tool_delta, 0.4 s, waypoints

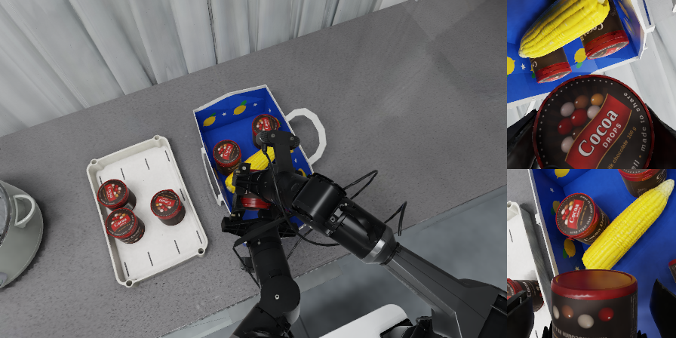R 2 617 261, -37 79 50, 92 40 5, 79. L -7 645 227, -19 39 90, -92 -38 -3, 64. Camera 793, -1 91 41, 100 1 0

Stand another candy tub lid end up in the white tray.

R476574425518512464501 L505594509484509487489
